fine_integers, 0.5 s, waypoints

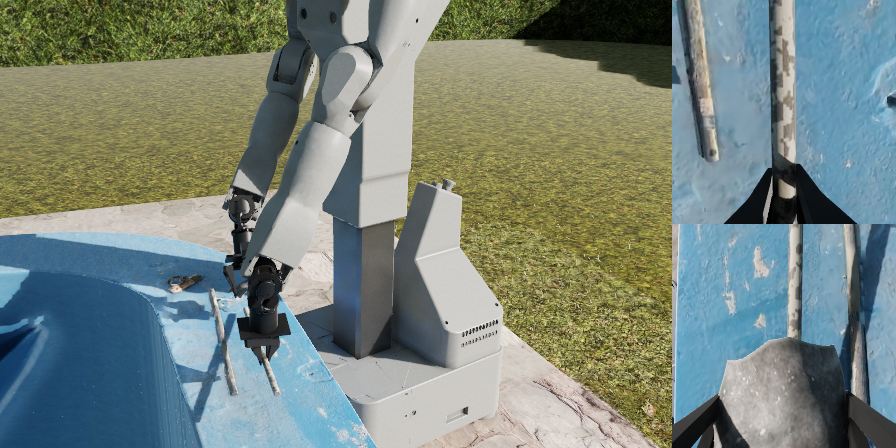R 317 -36 92, 20 54 -82, 94 -35 0, 71. L 432 231 71, -9 -19 -98, -93 37 1, 13. Base. Camera 1107 1472 884, -53 -77 -34, -82 57 0
31726,-3620,9180,-22249,-15381,-6985,7089,43215,23150,7119,16632,-24414,1678,1304,0,0,0

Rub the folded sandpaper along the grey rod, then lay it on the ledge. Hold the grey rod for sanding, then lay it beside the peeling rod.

31762,-3721,5555,-22300,-15267,-6922,6429,43358,23729,6700,16962,-24458,1467,0,-12,-4,0
